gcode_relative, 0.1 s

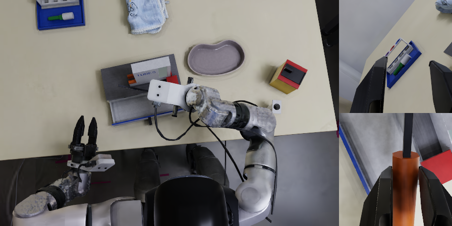R 286 16 111, 28 46 -84, 95 -25 18, 18. L 228 239 136, 98 -19 8, -4 -57 -82, 33. Camera 114 31 921, 15 -1 -99, -7 -100 0

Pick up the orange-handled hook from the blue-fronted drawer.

T1 G91 G1 X-1.3 Y-2.3 Z7.1 A2.7 B-1.3 C-2.6 S0.0
T2 G91 G1 X0.0 Y0.0 Z0.0 A0.0 B0.0 C0.0 S33.3
